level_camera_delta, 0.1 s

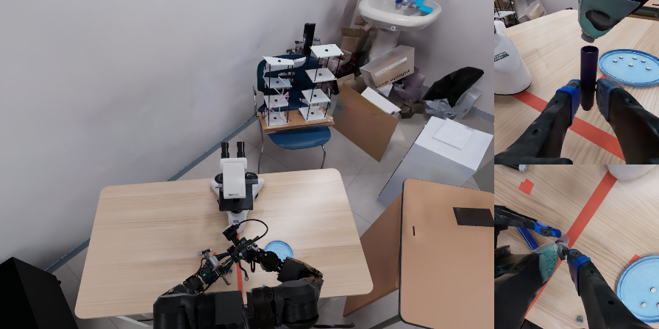R -69 1154 376, -26 91 32, 79 1 61, 11. L -80 1207 372, 79 0 61, 61 0 -79, 13. Camera 1285, -2 83 56, 100 2 0

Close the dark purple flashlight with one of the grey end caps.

R498502499500500500489 L500500500500500500487
